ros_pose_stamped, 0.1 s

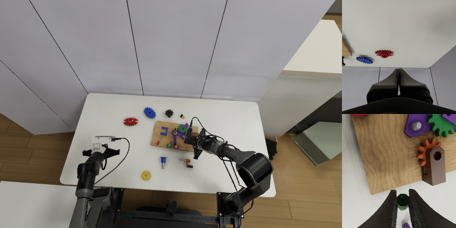R 291 -136 79, 37 10 -93, 91 -26 33, 13. L 221 324 186, 68 5 -73, -6 100 1, 0. Camera -95 6 1091, 49 0 -87, 3 -100 1
right_pose: {position: {x: 0.2910, y: -0.1358, z: 0.0790}, orientation: {x: 0.774, y: 0.603, z: 0.179, w: 0.073}}
right_gripper: {position: 0.0127}
left_pose: {position: {x: 0.2207, y: 0.3244, z: 0.1858}, orientation: {x: -0.026, y: 0.931, z: 0.016, w: 0.365}}
left_gripper: {position: 0.0000}

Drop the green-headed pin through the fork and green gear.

right_pose: {position: {x: 0.3153, y: -0.1193, z: 0.0976}, orientation: {x: 0.795, y: 0.542, z: 0.271, w: 0.032}}
right_gripper: {position: 0.0000}
left_pose: {position: {x: 0.2207, y: 0.3242, z: 0.1856}, orientation: {x: -0.026, y: 0.931, z: 0.017, w: 0.364}}
